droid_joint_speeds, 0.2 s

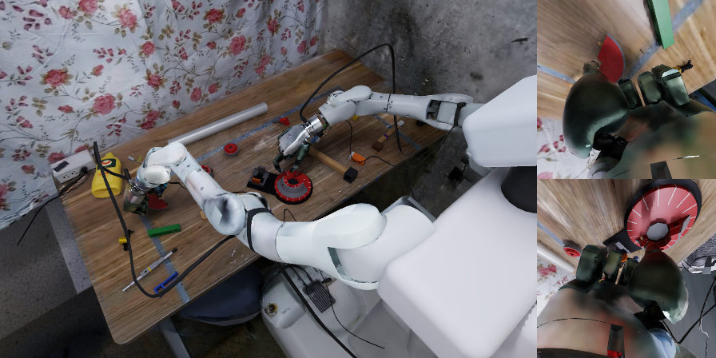R joints -18 -42 -54 -83 -29 39 25, 476 12 81, -33 39 -86, -56 -82 -16, 27, tips 42 -138 243, 42 -175 243, 37 -138 147, 59 -137 142, 72 -143 123. L joints 7 23 28 -40 37 55 -34, 675 449 39, 2 -33 -94, 24 92 -32, 54, tips -38 140 233, -36 206 231, -9 153 138, 12 156 132, 27 165 118. Camera -57 482 1002, 47 -35 -81, -59 -80 0

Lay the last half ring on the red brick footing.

[0.00, 0.00, 0.00, 0.00, 0.00, 0.00, 0.00, 0.69, 0.000, 0.000, 0.000, 0.000, 0.000, 0.000, 0.000, 0.000, 0.000, 0.000, 0.000, 0.000, 0.000, 0.000, 0.000, -0.02, -0.09, -0.05, 0.18, -0.04, -0.08, 0.16, 0.40, 0.000, 0.000, 0.000, 0.000, 0.000, 0.000, 0.000, 0.000, 0.000, 0.000, 0.000, 0.000, 0.000, 0.000, 0.000]
